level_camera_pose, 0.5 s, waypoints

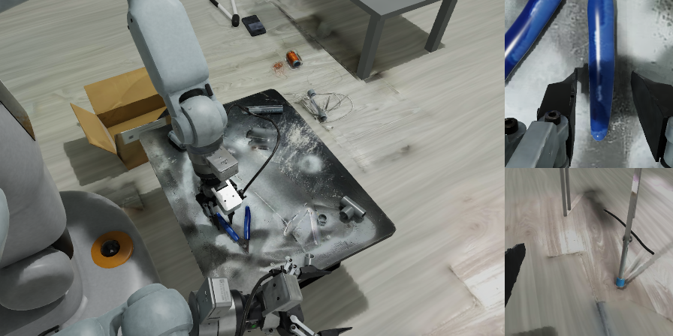R 145 648 246, 94 27 22, 22 1 -98, 92. L -65 823 495, 12 98 -17, -82 0 -57, 31. Camera 1096, 0 78 63, 100 0 0
R536662311594527522522501402092 L484706374512598483418500443031

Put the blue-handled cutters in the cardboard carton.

L484706374511598483417500444000
